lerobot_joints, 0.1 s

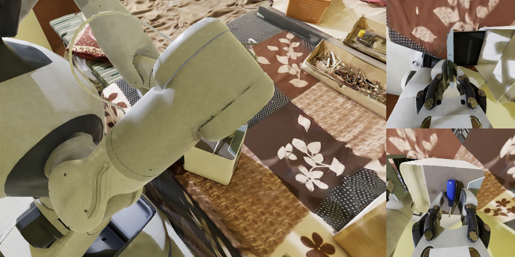R joints 60 -68 -78 -113 55 5 40, 389 -227 173, 13 7 -99, 41 -91 0, 35. L joints -33 -100 39 -102 -141 40 17, 311 -42 114, 15 2 -99, 33 -94 3, 10. Camera -41 -502 839, 44 41 -80, 68 -73 0
{"right_j1.pos": 60.2, "right_j2.pos": -68.0, "right_j3.pos": -77.7, "right_j4.pos": -113.5, "right_j5.pos": 55.2, "right_j6.pos": 5.2, "right_j7.pos": 40.0, "right_grip.pos": 28, "left_j1.pos": -33.2, "left_j2.pos": -100.0, "left_j3.pos": 38.8, "left_j4.pos": -102.0, "left_j5.pos": -140.6, "left_j6.pos": 39.6, "left_j7.pos": 17.5, "left_grip.pos": 8}

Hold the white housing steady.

{"right_j1.pos": 59.9, "right_j2.pos": -68.1, "right_j3.pos": -77.9, "right_j4.pos": -113.7, "right_j5.pos": 55.1, "right_j6.pos": 5.4, "right_j7.pos": 39.7, "right_grip.pos": 29, "left_j1.pos": -32.3, "left_j2.pos": -101.5, "left_j3.pos": 38.3, "left_j4.pos": -99.1, "left_j5.pos": -140.7, "left_j6.pos": 40.8, "left_j7.pos": 16.6, "left_grip.pos": 0}
